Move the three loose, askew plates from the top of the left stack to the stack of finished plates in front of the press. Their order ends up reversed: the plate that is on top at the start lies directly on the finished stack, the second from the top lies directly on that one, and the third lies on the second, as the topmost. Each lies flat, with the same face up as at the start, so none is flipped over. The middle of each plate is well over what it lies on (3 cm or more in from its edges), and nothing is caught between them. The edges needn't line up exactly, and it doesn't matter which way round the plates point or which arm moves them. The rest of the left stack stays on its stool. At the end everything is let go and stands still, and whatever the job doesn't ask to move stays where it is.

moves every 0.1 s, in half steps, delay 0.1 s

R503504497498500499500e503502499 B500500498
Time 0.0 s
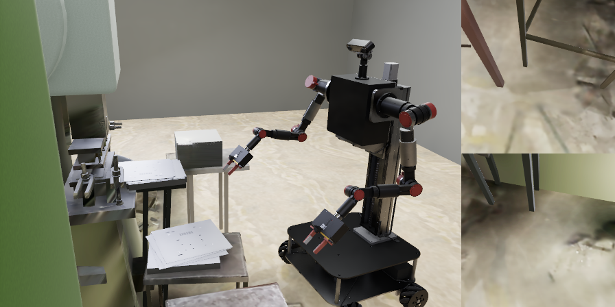C520 R493727790432567471460500592070e607689844 L584741617432568472462501593070e702692661 E500536

R513510490493498495500e505502498
R531522483488498486500e513504495
R546532474480498481500e522504490
R560538465473498476500e531506487
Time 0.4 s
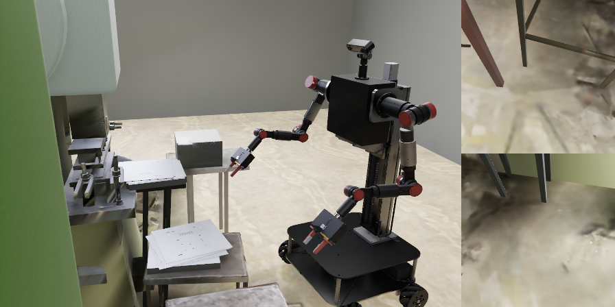C520 R499732787438570464460511591070e611690843 L584741617432568472462501593070e702692661 E500536

R572538458468498472500e536506487
R582534454462498471500e542506483
R587526454457500469500e549504481
R587516454452502469500e552502480
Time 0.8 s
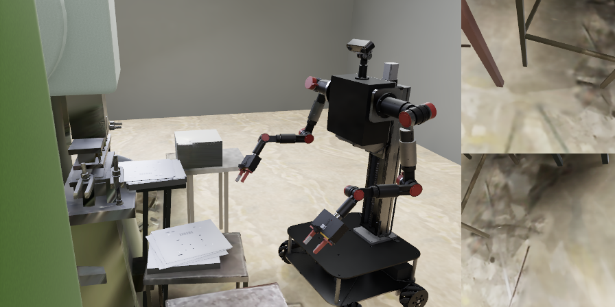C520 R517739778454569444465544583070e620691839 L584741617432568472462501593070e702692661 E500536

R582502459449504472500e554500479
R578490468445508475500e559498479
R566480482446512479500e558496481
R558472496445516481500e559494479
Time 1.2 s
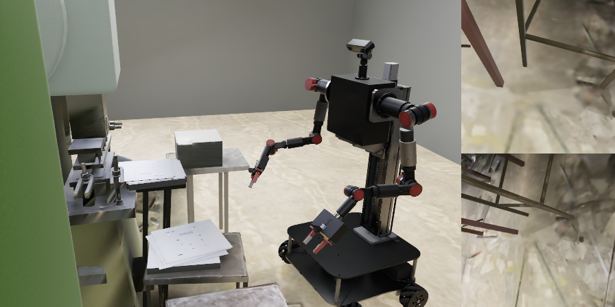C520 R534738772462550422480578560070e632691835 L584741617432568472462501593070e702692661 E500536

R546466515446520484500e556490480
R531464535450526490500e555488482
R527468550453532493500e555486482
R521470563458534496500e553484483
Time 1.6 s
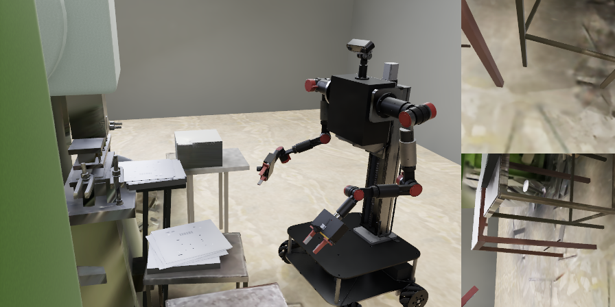C520 R543731781447520418497597526070e645688830 L584741617432568472462501593070e702692661 E500536

R520476576464534498500e547484485
R520482582470534500500e541484485
R520488582478532502500e536484487
R520492576482530501500e532486490
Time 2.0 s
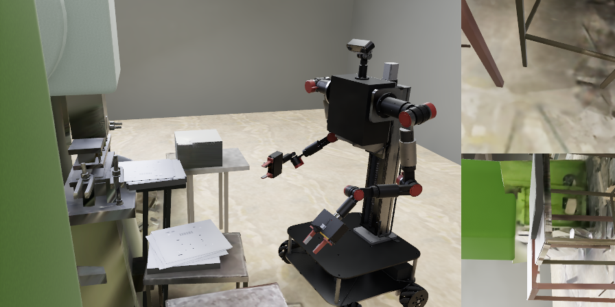C520 R547728796430506429500600508070e653685828 L584741617432568472462501593070e702692661 E500536

R517494563487526501500e525488491
R513496547491518501500e516492492
R507496529495510502500e508496497
R500496511e502500501
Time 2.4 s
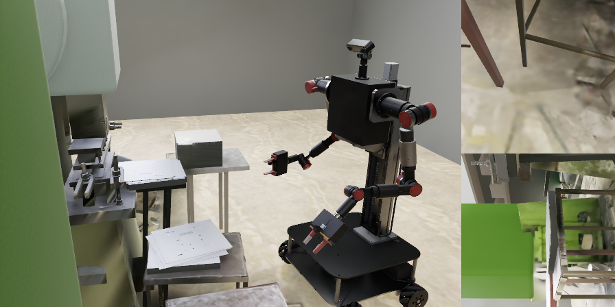C520 R550727807421501439500600501070e658683826 L584741617432568472462501593070e702692661 E500536

R497498501
R496498498
R494498498
R496498498
R496496498
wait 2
B505501504
B510501508
B515502512
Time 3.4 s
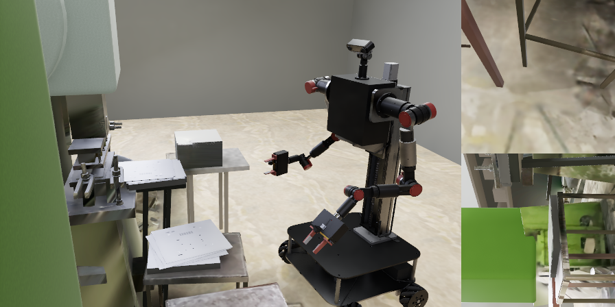C520 R550727807421500439500600500070e657683826 L584741617432568472462501593070e702692660 E500536

B518503513
B518503514
B518504515
B518503515
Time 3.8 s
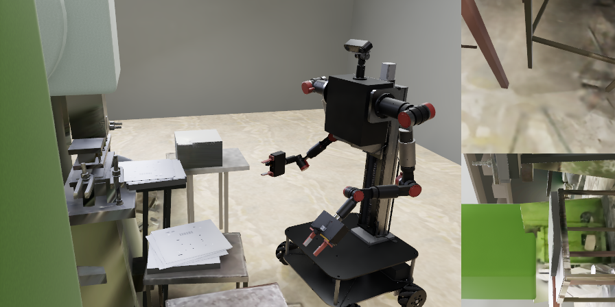C520 R544727801422500437500600500070e651683823 L583741612433568470460501592070e700692659 E500536

B518504515
B519503515
B519503515
B519503515
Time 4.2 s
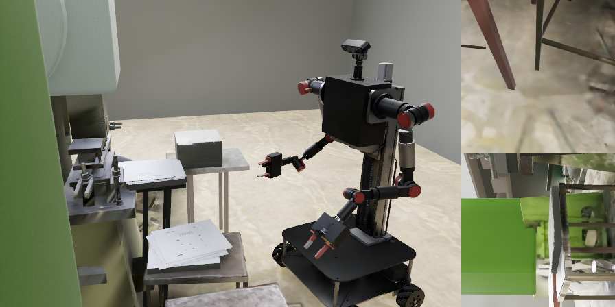C520 R539727794424500435500600500070e645683820 L584741607434568468457501590070e699692657 E500536

B518503515
B518504515
B518504514
B518504515
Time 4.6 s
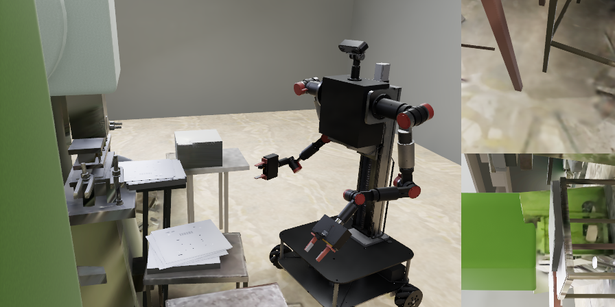C520 R534727788426500433500600500070e640683817 L584741602435568466455501589070e698692655 E500536

B519503515
B519503515
B519503515
B518503515
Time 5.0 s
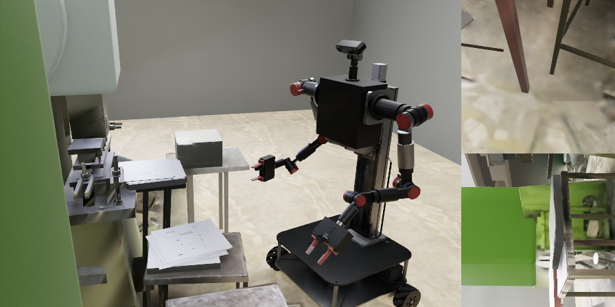C520 R529727782428500431500600500070e634683813 L584741597436568464452501588070e697692654 E500536

B518503515
B518503515
B518503514
B519503514
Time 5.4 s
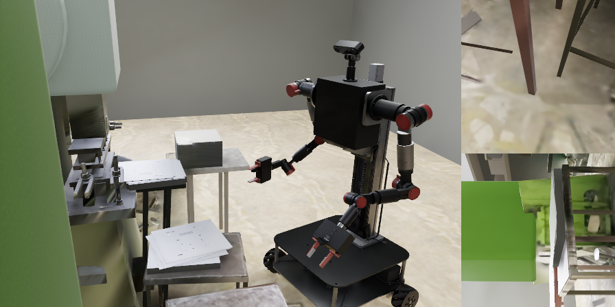C520 R524727774430500428500600500070e628683809 L585741591437568462449501586070e696692652 E500536

B519504515
B519504515
B518504515
B518503515
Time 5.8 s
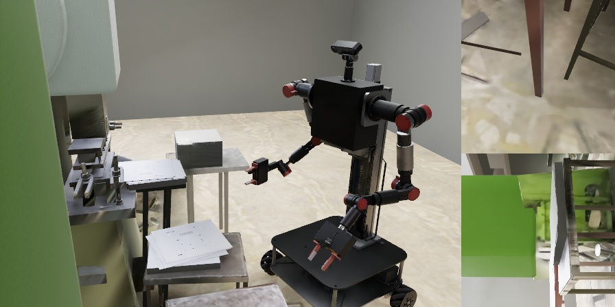C520 R520727768432500427500600500070e623683805 L585741587438568461447501585070e695692650 E500536

B518503515
B518503515
B519503515
B519503515
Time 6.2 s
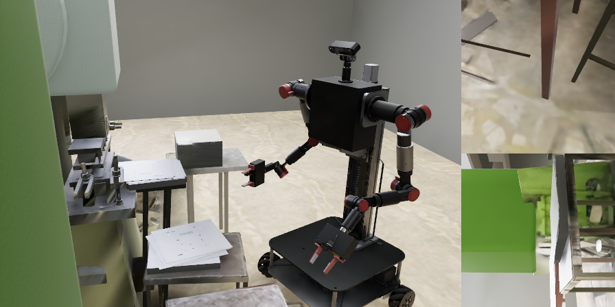C520 R515727760434500424500600500070e617683801 L587741581439568459444501583070e694692648 E500536

B519503515
B519503515
B518503515
B518503514
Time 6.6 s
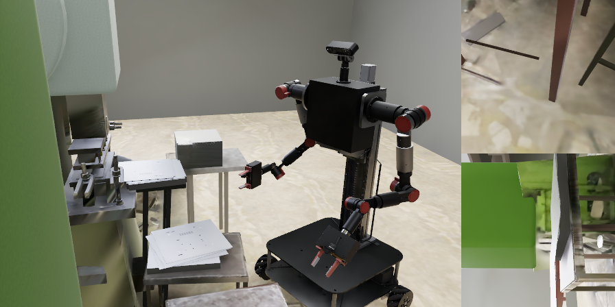C520 R511727753437500423500600500070e611683797 L587741576441568457442501581070e693692646 E500536

B518503515
B518503515
B519503515
B519503515
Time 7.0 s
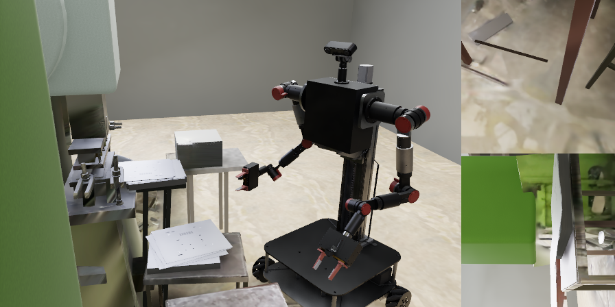C520 R507727746439500421500600500070e606683792 L589741571442568455440501580070e692692644 E500536

B519504515
B519504515
B518504515
B518503515
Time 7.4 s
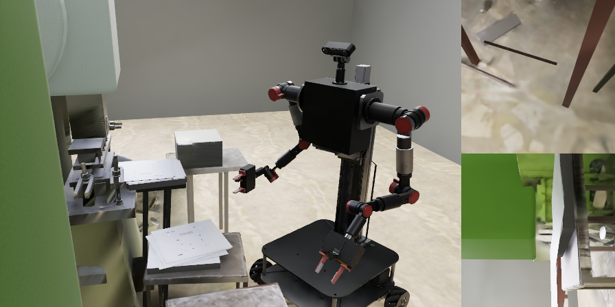C520 R504727740441500419500600500070e602683788 L590741567443568454438501578070e691692642 E500536

B518503515
B518503515
B519503515
B519503514
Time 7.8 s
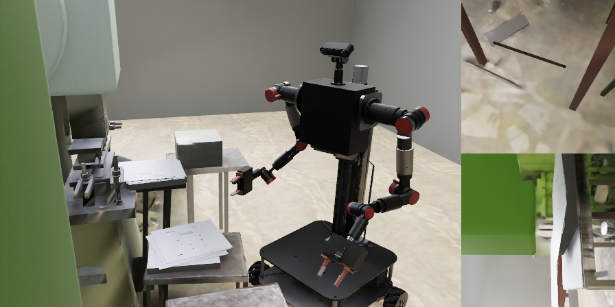C520 R500727731444500417500600500070e596683783 L592741561445568452435501576070e690692640 E500536

B519503514
B519503515
B518503515
B518503515
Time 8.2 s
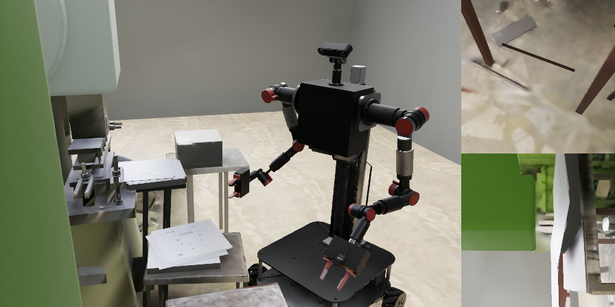C520 R497727724446500416500600500070e591683778 L593741557446568451433501574070e689692638 E500536

B518503515
B518503515
B519503515
B519503515
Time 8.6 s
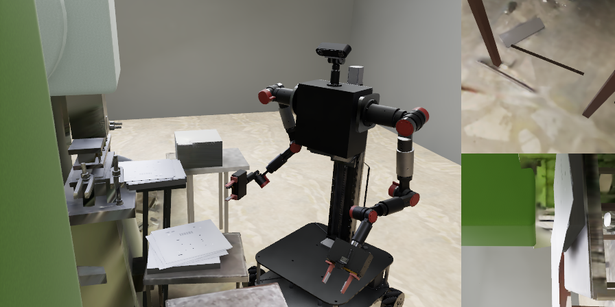C520 R494727717448500415500600500070e587683774 L594741552447568449431501573070e689692636 E500536

B519503515
B519503515
B518503515
B518503515
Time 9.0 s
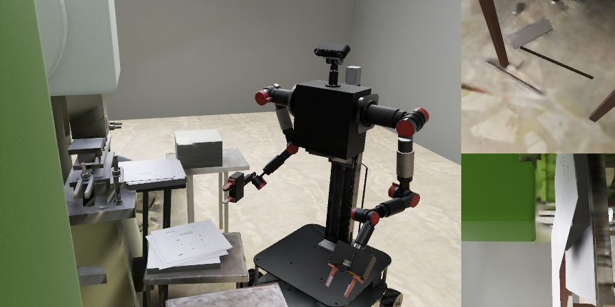C520 R491727709450500413500600500070e583683769 L596741548449568448429501571070e688692634 E500536

B518503515
B518503515
B514502510
B509501506
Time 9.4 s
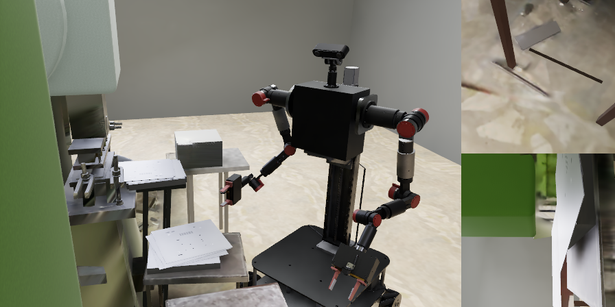C520 R488727701453500412500600500070e579683764 L598741543450568446427501568070e688692632 E500536

hold
hold
hold
hold
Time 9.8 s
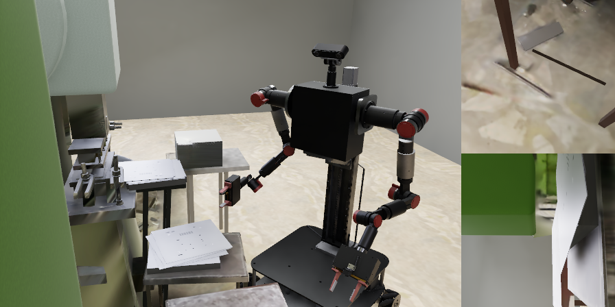C520 R488727701453500412500600500070e578683763 L598741542450568446427501568070e688692631 E496537

E400523
E400523
E443509
E487501
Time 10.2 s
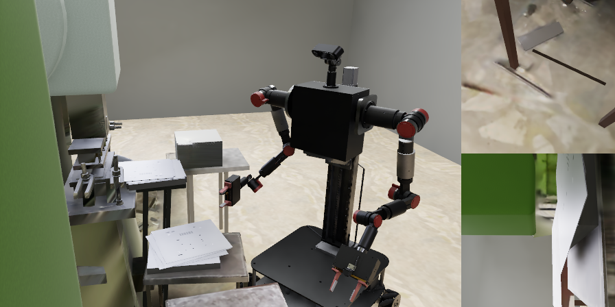C520 R488727701453500412500600500070e578683763 L598741542450568446427501568070e688692631 E482540

hold
hold
R487504473501498498500e485506490
R460510412499492497500e452520466
R440508368500488500500e425526450
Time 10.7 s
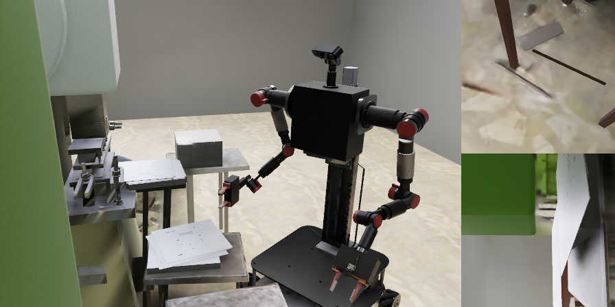C520 R484728693455500411501600500070e574684760 L598741542450568446427501568070e688692631 E480540

R450500388501490503500e435518455
R478496450e470508480
R496500491
hold
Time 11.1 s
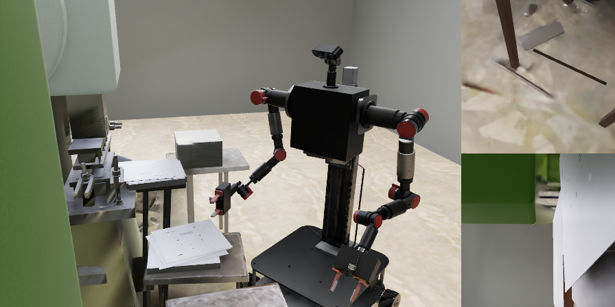C520 R479728677460500408500600500070e565687754 L599741542451568446427501568070e688692632 E480540

hold
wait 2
R499508493
R499518484498502499500
R499520481498504499500
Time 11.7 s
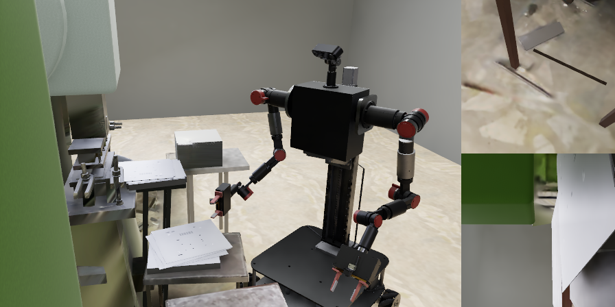C520 R479730676460500408500600500070e564687753 L599741542451568446427501568070e688692632 E480540

R499518484
R499516484500502500500
R498514486
R498514487500502500500
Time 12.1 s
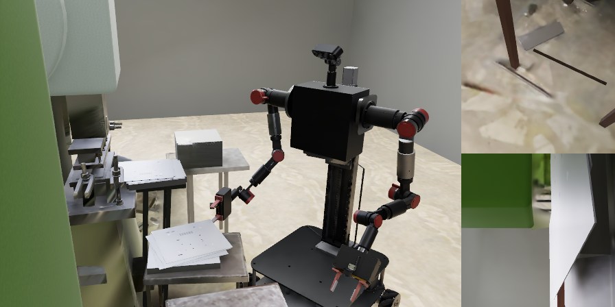C520 R479734672458500409500600500070e562687751 L599741542451568446427501568070e688692632 E480540

R498512490
R497506489500502500484
R495504488500502500484
R494504490500500500492
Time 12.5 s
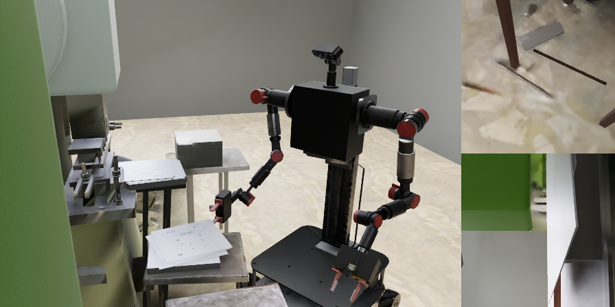C520 R478735670457500410500600500057e560687749 L599741542451568446427501568070e688692632 E480540

R495504488
R496504491
R496502491
R497502494
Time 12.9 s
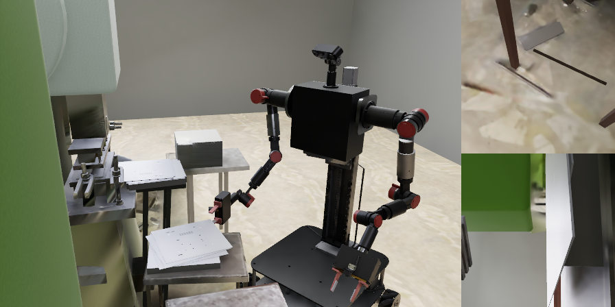C520 R477736668457500410500600499056e559688748 L599741542451568446427501568070e688692632 E480540

R497502494500500500482
R497502494500500500482
R497502494500500500490
R497502494
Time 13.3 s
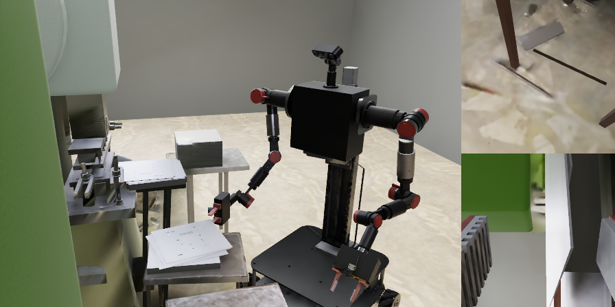C520 R476736667457500410500600499039e558688747 L599741542451568446427501568070e688692632 E480540

R496504491
R496502491
R495502493
R495502493
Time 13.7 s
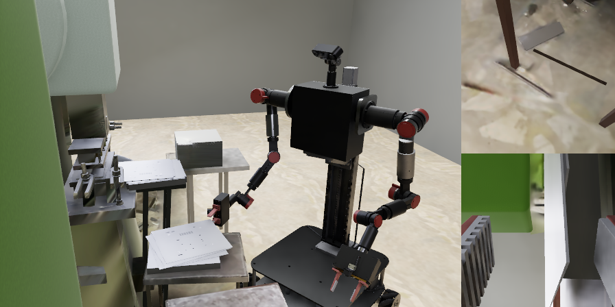C520 R475737665457500410500600499038e556688746 L599741542451568446427501568070e688692632 E480540

R497502494
R499502497500500500462
R500502500500500500462
R500500500500500500472
